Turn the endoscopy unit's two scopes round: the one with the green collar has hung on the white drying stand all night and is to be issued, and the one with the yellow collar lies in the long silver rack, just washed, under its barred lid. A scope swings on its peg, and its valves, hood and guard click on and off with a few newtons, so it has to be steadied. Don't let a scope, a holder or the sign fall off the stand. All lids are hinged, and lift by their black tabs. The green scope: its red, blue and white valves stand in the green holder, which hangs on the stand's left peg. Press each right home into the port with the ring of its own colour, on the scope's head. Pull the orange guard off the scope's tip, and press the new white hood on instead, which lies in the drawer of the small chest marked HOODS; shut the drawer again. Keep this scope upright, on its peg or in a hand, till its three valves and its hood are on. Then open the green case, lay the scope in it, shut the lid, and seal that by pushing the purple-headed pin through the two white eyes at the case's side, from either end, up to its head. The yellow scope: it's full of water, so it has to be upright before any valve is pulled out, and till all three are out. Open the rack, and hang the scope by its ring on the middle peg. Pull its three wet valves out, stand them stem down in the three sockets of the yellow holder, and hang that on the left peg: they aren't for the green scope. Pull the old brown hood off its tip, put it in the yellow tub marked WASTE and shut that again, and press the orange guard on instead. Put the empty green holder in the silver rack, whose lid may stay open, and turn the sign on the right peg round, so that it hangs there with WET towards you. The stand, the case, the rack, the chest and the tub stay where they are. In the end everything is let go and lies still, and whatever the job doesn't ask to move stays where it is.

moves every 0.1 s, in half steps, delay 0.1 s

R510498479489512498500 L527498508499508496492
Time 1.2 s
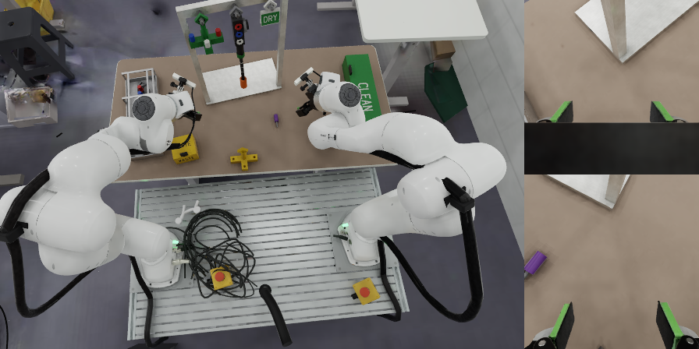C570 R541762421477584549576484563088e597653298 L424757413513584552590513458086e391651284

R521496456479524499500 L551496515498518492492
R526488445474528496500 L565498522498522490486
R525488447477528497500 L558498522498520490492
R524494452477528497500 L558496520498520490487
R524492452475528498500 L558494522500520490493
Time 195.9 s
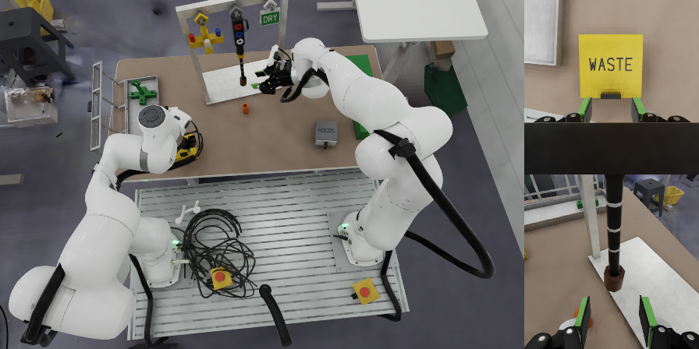C570 R488745437413545522524499597056e578658326 L420756367495598517597501526049e401665241

R492498500
R494498499
R493498497
R493500497
R496500499
hold
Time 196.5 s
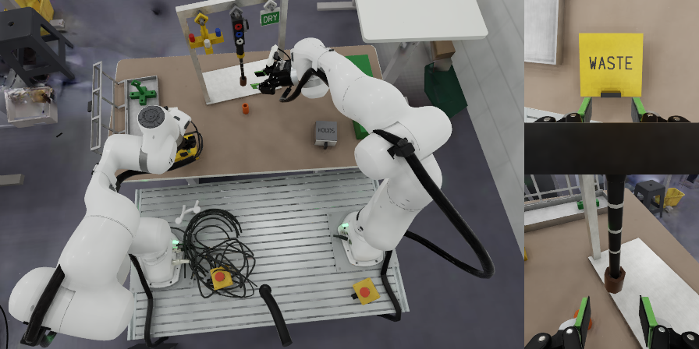C570 R487745437413545522524498597056e576659327 L420756366495598517597500526049e401664242

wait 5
R481510506 L499518504
R461518511 L498536509
R452526515 L498542511
R456522514 L501534512
R470512511 L500524508
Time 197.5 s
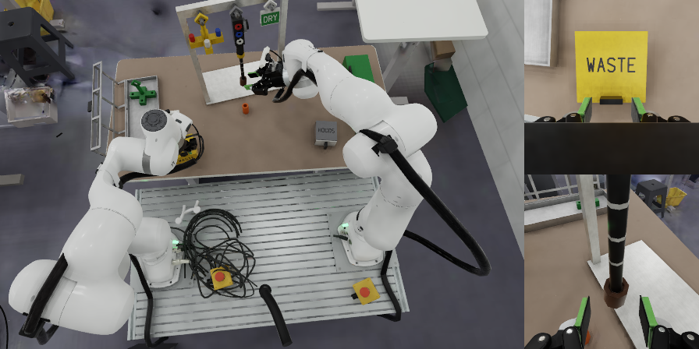C570 R478750439413545522523499597056e571661329 L420763368495598517597500526049e402663245

R475510508 L499524506
R487506505500500500460 L499514504500500500460
R497502503500500500460 L501504504500500500460
R502498502500500500460 L500500502500500500460
R502496500500500500460 L500500502498500500463
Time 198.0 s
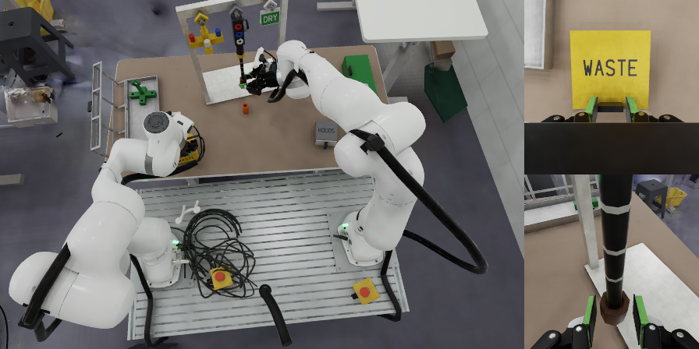C570 R475751440413544522523499597031e567664331 L420766368495598517597500526029e402661248

R500498498500500500467 L500500502498500500471
R500498498500500500472 L500500502498500500472
R502498498500500500472 L500500502500500500472
R502498498500500500472
R502510500 L498490502487500497490
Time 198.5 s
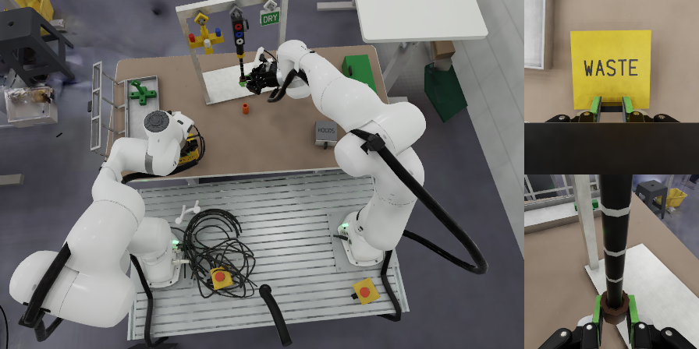C570 R475751440413544521523499597028e567664331 L420766369495599516597500526028e402660250

R500522500 L499480504474500494490
R500528500 L497472507467500491490
R498530500 L498472509470500493490
R498524502 L497472507472500492490
R498522502 L498472509470500493490
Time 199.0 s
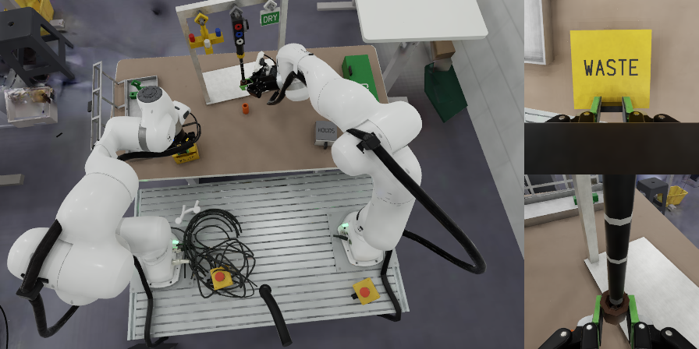C570 R475758440413545521523499597028e567664331 L419760370503599488597500526028e401655267

R509508475 L497472513470500493490
R519494448500502498490 L497472515470500493490
R513484431494506491490 L495472515469500491490
R497484433488510482490 L493474516467500491490
R480490437484514475490 L494476518467502491490
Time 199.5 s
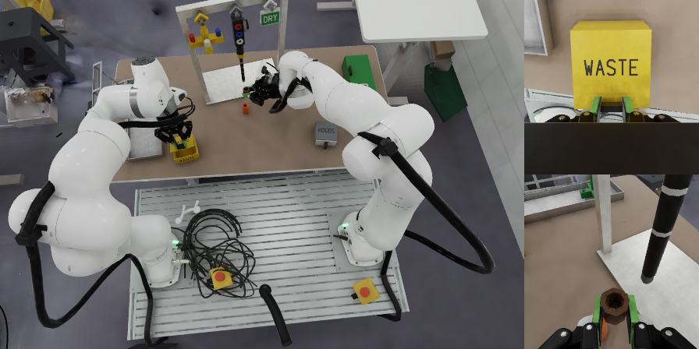C570 R477756428417551522527502596028e572660326 L419755373510592463596500526028e399652286

R478490437484516473490 L494476518468502493490
R480486437482516473490 L494476520470500493490
R485488442482514473490 L494478520468500493490
R492494465490508482490 L497484513481500496490
R488494464491510486490 L495486515481500496490
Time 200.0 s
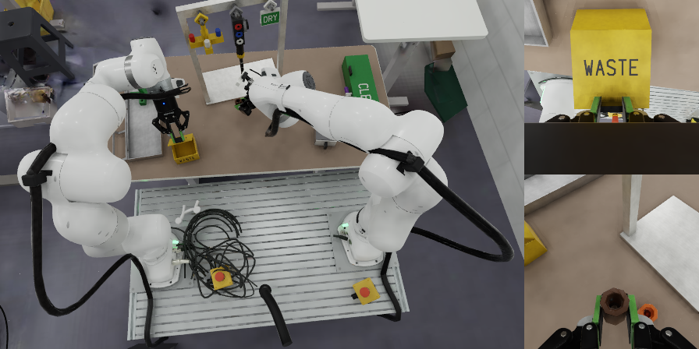C570 R471753412434571523541508591028e576657318 L418751378516577438597500525028e394655310

R485496460488514484490 L495484513476500495490
R483494463493510485490 L495488513480500494490
R481494461495512487490 L496492517485498495490
R481496461493516487490 L498488511485500497490
R479494464496512491490 L499490506485500497490
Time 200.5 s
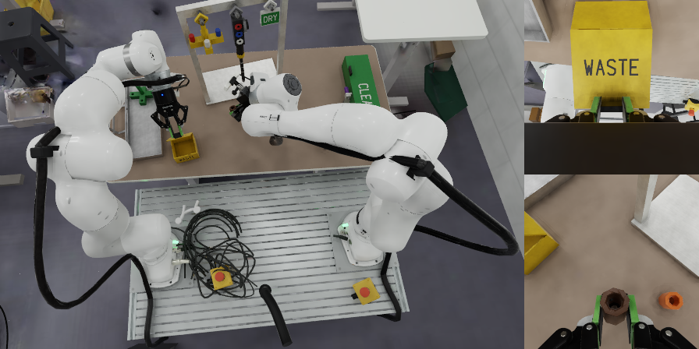C570 R465752401446580525552509585028e578656316 L417749380519565426597500525029e392660322

R476498466498512492490 L498496511491500498490
R474500465498516490490 L499490504494500499490
R455498447500520490490 L498490502
R454498451500520492490 L498494502
R459502462503520493490
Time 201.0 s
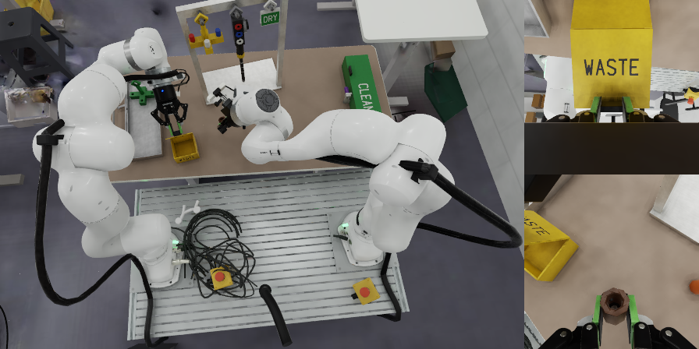C570 R456751389455584532564506576028e576656314 L416749382520561424597500525029e391662327

R454500459505520493490 L500494498
R456500459505518495490
R464500469503516495490
R473500480503514495490
R485500489502508498490
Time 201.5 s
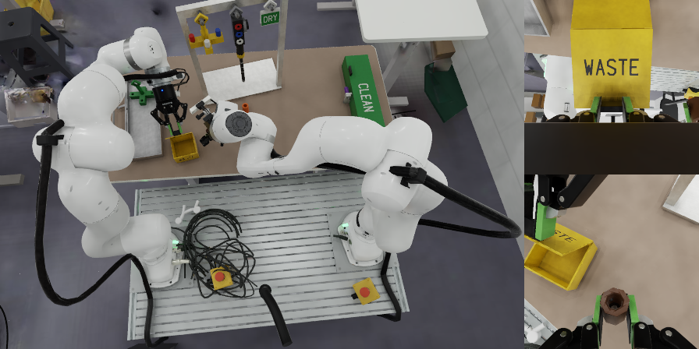C570 R447751380463584539574501567028e572657313 L416748382520561424597501525029e391662327

R486500491502506498490
R490502492502506498490
R485500487502506498490
R487502489502506498490
R491500496502506498490
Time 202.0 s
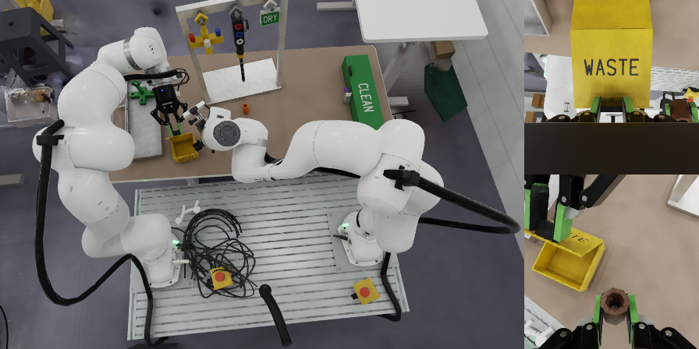C570 R443751377466584542577500564028e569658311 L416748381520561424597501525029e391662327

R490500494
R488502492502504498490
R490502494502506498490
R493502495
hold
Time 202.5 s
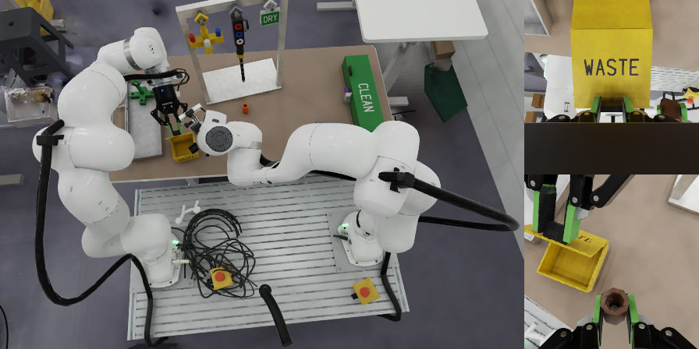C570 R441751374468584543579498561028e567659311 L416748381520561424597501525029e391662327

R501500506
R501500504
hold
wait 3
R472508494503502503490
R444516486505502505490
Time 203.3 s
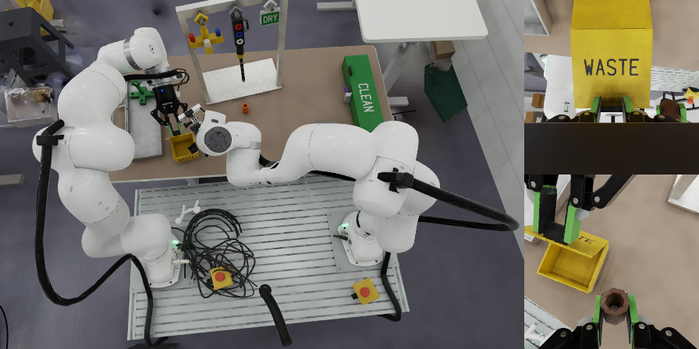C570 R438752374468583545580498561028e563661310 L416748381520561424597501525029e391662327

R432522483507502505490
R436524490507502505490
R441522495508502506490
R451530503505502505490
R463534508
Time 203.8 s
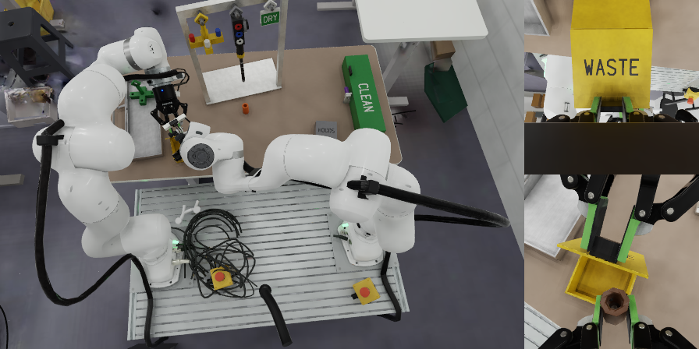C570 R423759372466579550581498559028e551667310 L416748381520561424597501525029e391662327

R478530519
R482532519
R484536518
R484536518
R484536518
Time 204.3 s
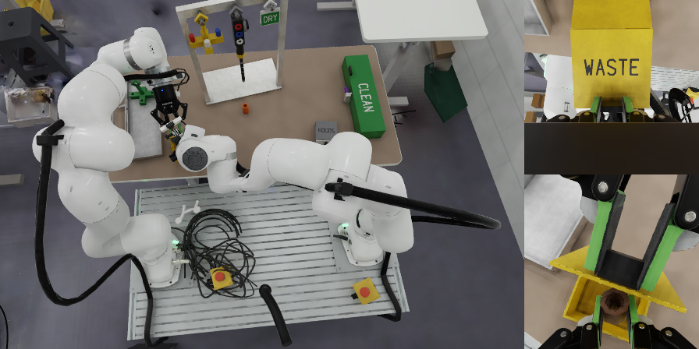C570 R419769377466579550581498559028e544673311 L416748381520561424597501525029e391662327

R484536518
R488520509500500502514
R494504501500500502506
R499494496500500500506
R502496500
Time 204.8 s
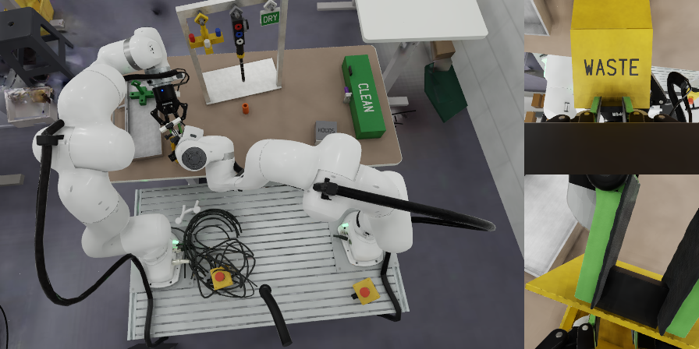C570 R417772379465579550581498559034e540677312 L416748381520561424597501525029e391662327

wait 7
R500502500
hold
R500500500
R509476488
R519452475
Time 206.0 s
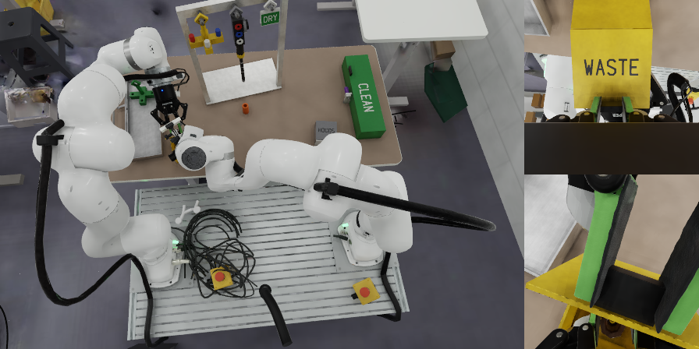C570 R417771378465579550581498559034e542675311 L416748381520561424597501525028e391662327

R529438467
R528444471
R534460486500496500500
R542466497498494500500
R557482516496490501505
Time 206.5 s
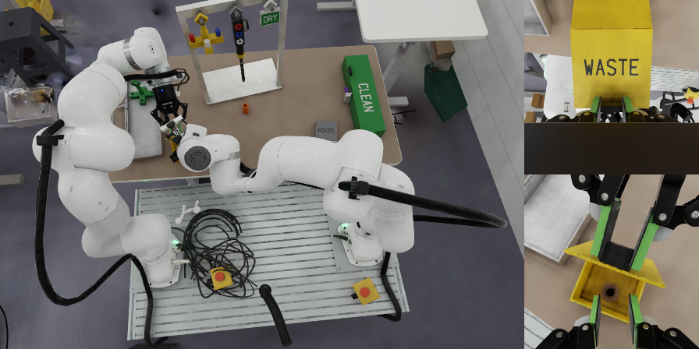C570 R427756373464580548579499562034e554666311 L416748381520561424597501525028e391662326

R560496529496486501505
R552508531494486501500
R551506527494486501500 L503504493509500502490
R553504527496486501500 L503508487520500506490
R559504532497486503500 L504508481524500507490
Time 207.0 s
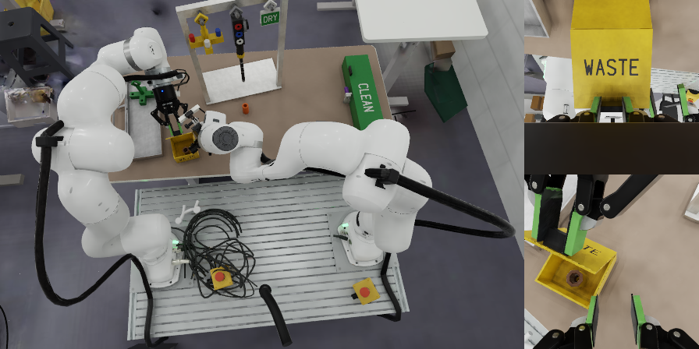C570 R442757382458581540570501571039e565660314 L417749380518568429597501526028e392660320

R559506532494484501508 L503510479524500507490
R556506528494484501508 L500516484522500505490
R554504529494486501507 L503516485522502505490
R556506530494486501500 L502512483522502507490
R557506532495484503500 L503514485524500507490
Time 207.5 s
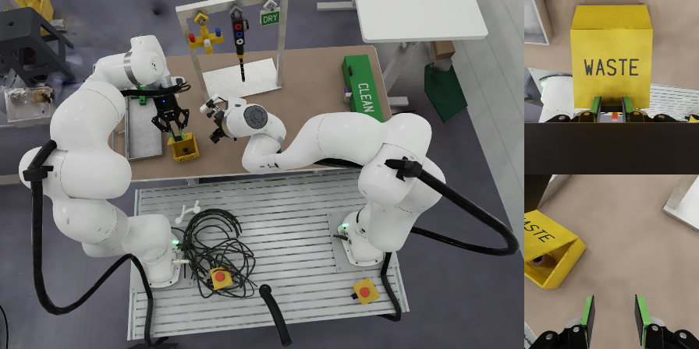C570 R457758391453583530560505580047e574657316 L418751376514583445597501525028e396654303

R552502531497486503500 L501514485522500507490
R552506531499486504508 L503516485522500507490
R553508533499484506508 L505518487524500507490
R546510531500488508506 L503516487522500505490
R540508530502488510500 L503516487524500507490
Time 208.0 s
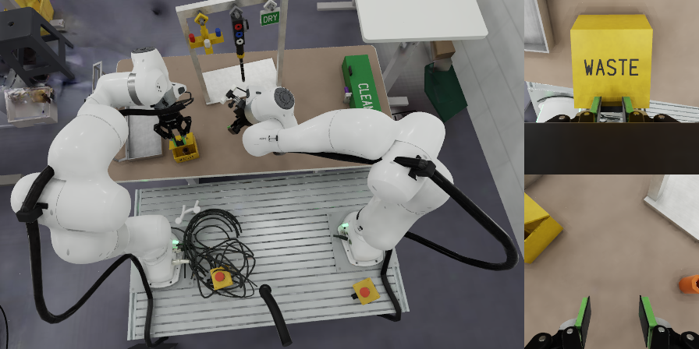C570 R470760399446581524550508586056e578656316 L419755373509592462597501526028e398652288

R522506516504492507500 L501512494513500505490
R534510525504492509500 L502516491518500506490
R527508520504492509500 L501512496513500503490
R536510531507490513500 L502518491524500507490
R521506522507492511500 L500512492515500505490
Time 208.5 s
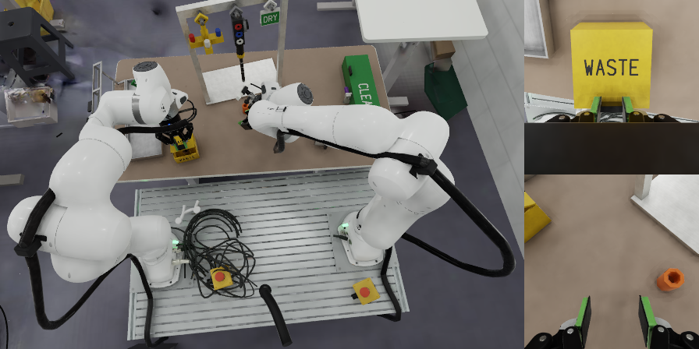C570 R479762406437574522541507591055e579656318 L419758371504598479597501526028e401653273

R529512530508492517500 L502518491520500506490
R520510524507492511500 L502512498513500503490
R531516538512490518500 L503520495522500507490
R534518541516488523500 L502522491527500508490
R528518535513492520500 L501518494522502507490
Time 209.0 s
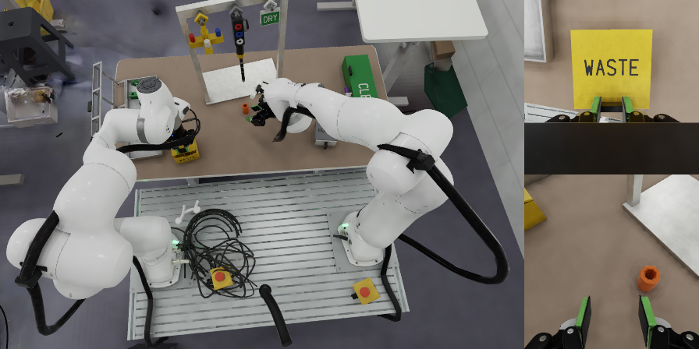C570 R487766413424561523531504595055e580656321 L420763369499600498597502526028e402655262

R528516533510494518500 L501514494515500505490
R515512519509492514500 L500510502511500504490
R525516527510494516500 L500512502513500503490
R524514525507494511500 L500508498509500502490
R501512514504496507500 L500506498507500503490
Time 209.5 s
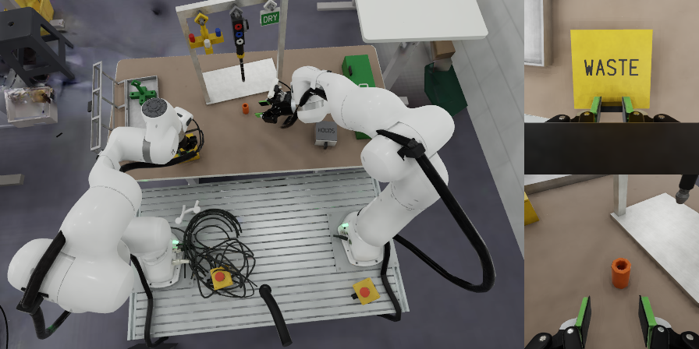C570 R492769419416549522525500597055e579658327 L420765369497600508596501526028e402658254

R488512509503498503500 L500504500
R489514513503500503500 L500504500
R492514512501500504500 L500504500502500502490
R494512512501498504500 L500504500
R495512513 L500506500504502501490
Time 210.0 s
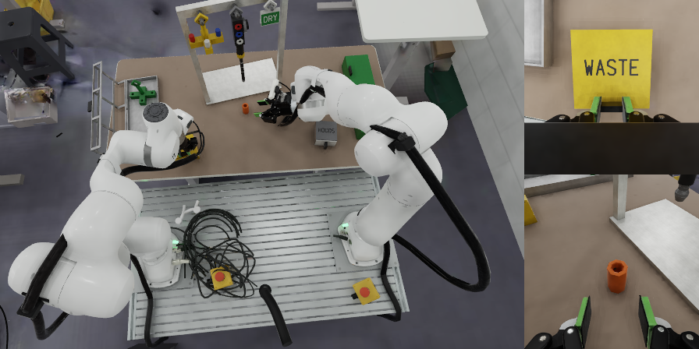C570 R489771421414546521524499597055e577660330 L420766369496599510596501527028e402659252

R492512512502500502500 L500504498504502501490
R495508507 L500504498
R499504504
hold
hold
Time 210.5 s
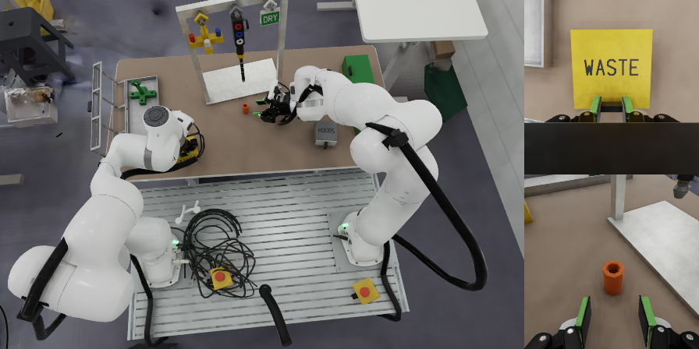C570 R488772423413545522524498597055e576661332 L420766368496599512597501526028e402660250

R502504502
R502504502
hold
hold
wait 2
R484508504 L500500502500500500522
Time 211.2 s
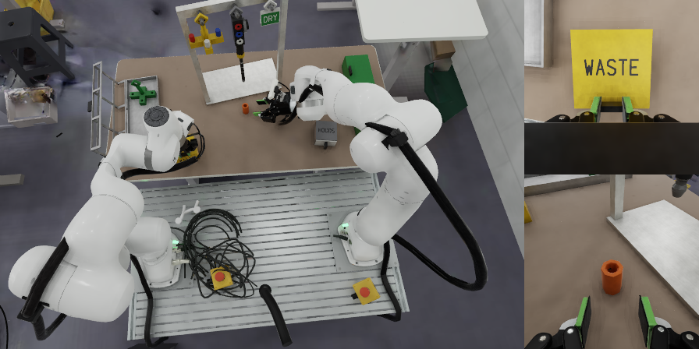C570 R488773423413545522524498597055e575661332 L420766368495599512597501526028e402660251

R469516507 L500500502500500500522
R457520510 L500500500500500500522
R461520509 L500500500500500500514
R467514509 L500472500500500500505
R471514509 L500444502
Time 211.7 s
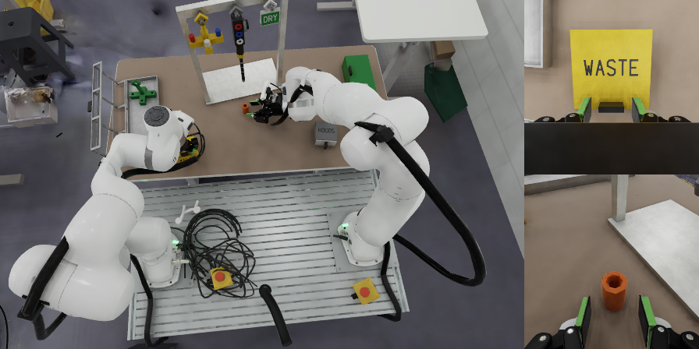C570 R479777424413545521523499597055e569665336 L420763369496599512597501526050e402660250

R475512508 L509440514505508497500
R479510505 L516460527509514494500
R488504503500500502460 L526488543513520487500
R497502503500500502460 L533492554517524484500
R500500502500500502460 L538496559518526481500
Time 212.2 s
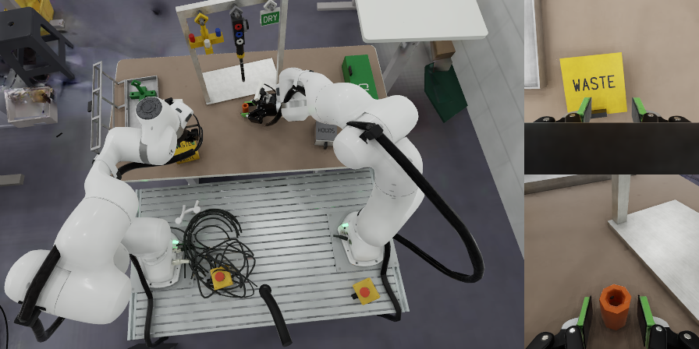C570 R475779425413545521523499597042e567667338 L425755378506597522599491511050e399659252

R500500500500500500460 L540496559519526483500
R500498498500500500468 L538496559518526481500
R500500500500500500472 L538496559518528481500
R500500500500500500472 L538494559520528481495
R500500500500500500472 L540494559521526483495
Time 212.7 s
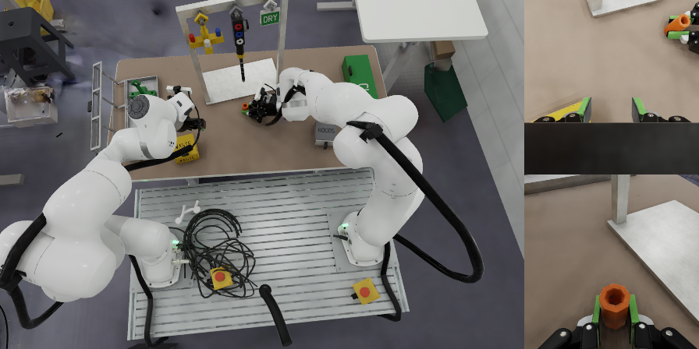C570 R475779425413545521523499597028e567666337 L437753396530588537595476480047e392654267

R500484500 L541490556521524483500
R500468500 L540488557521524485500
R500458500 L539482553526522486500
R502464500 L540480550526518486500
R503476505 L541476546527516486500
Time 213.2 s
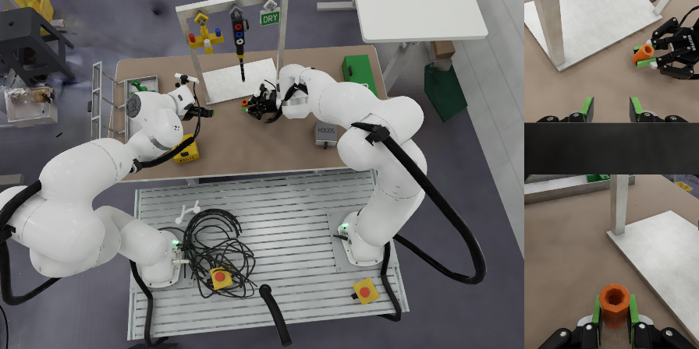C570 R475771426413544521523499597028e569664336 L447749410548574547585472456045e387652283

R503478512 L540472548530516487500
R500480518 L537470545532512487500
R500488510 L525480527521506491500
R500490510 L527478527523506493500
R502490516 L532468534529508491500
